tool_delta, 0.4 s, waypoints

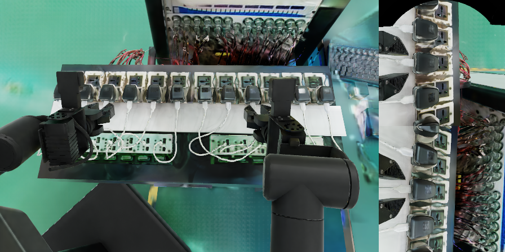R 190 644 288, -3 74 67, 100 -1 5, 31. L -247 654 299, 1 77 64, 100 0 -1, 32. Camera 724, 0 94 35, 100 0 0

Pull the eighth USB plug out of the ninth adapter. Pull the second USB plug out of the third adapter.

R500498508501500500499 L500499509500501499499
